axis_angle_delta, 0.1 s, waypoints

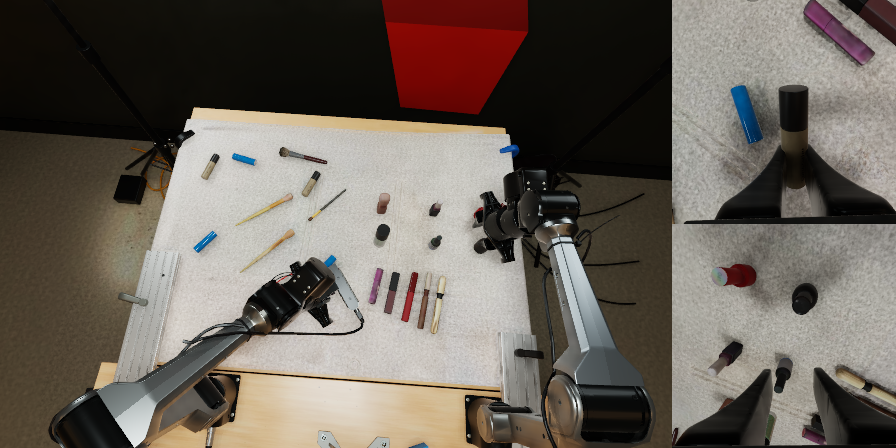R 370 -255 133, 13 7 -99, -94 -30 -15, 32. L 233 83 61, 30 -26 -92, -82 -56 -11, 12. Camera 80 47 904, 35 2 -94, 8 -100 1

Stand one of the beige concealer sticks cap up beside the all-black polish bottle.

right position: -1.9 5.7 1.1; rotation: 0.90 0.42 -0.06 2.8; gripper: 3.6
left position: 1.9 -3.2 0.8; rotation: -0.72 -0.69 -0.06 16.4; gripper: 0.0
